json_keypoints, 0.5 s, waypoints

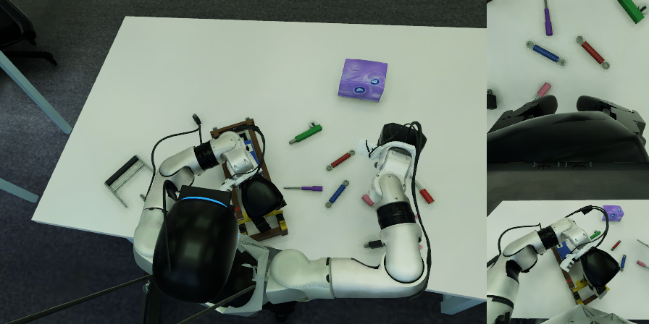R 313 -290 141, 0 28 -96, 100 -2 -1, 21, tips -28 72 128, -28 100 122, -56 44 53. L 162 -35 73, -3 11 -99, -91 -42 -2, 9, tips 21 75 120, 26 95 121, 53 40 49. Camera -98 -164 902, 42 21 -88, 20 -97 -14
{"right": {"points": [313.8, -323.8, 256.0, 292.8, -289.3, 141.1, 333.9, -290.0, 140.8], "thumb": [-28.2, 72.0, 127.6], "index": [-27.9, 100.5, 122.4], "middle": [-56.1, 43.9, 53.2]}, "left": {"points": [165.4, -48.1, 192.2, 148.8, -41.2, 72.7, 175.0, -29.0, 73.3], "thumb": [20.7, 74.6, 120.0], "index": [25.7, 94.5, 121.2], "middle": [52.7, 40.3, 48.7]}}

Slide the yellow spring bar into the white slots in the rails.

{"right": {"points": [313.7, -323.9, 256.1, 289.5, -289.2, 141.3, 337.3, -290.0, 140.9], "thumb": [-28.1, 72.5, 127.5], "index": [-27.6, 99.7, 122.2]}, "left": {"points": [167.7, -46.0, 185.7, 154.9, -32.4, 66.8, 172.9, -23.7, 67.5], "thumb": [20.7, 74.7, 119.9], "index": [25.8, 94.6, 121.2]}}
